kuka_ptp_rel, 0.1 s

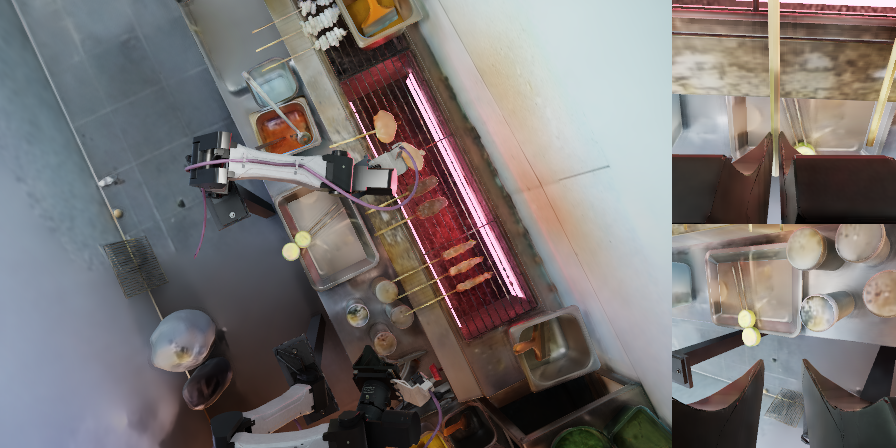R joints -17 53 59 -67 -34 1, 191 -249 353, 54 42 -73, 0 -87 -50, 27. L joints -29 102 82 -52 -11 -30, 334 123 257, 37 2 -93, 4 -100 0, 4. Camera 221 12 1364, 2 4 -100, 91 -42 0

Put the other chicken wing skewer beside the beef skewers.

R: GRIP(27.4)
L: GRIP(0.0)
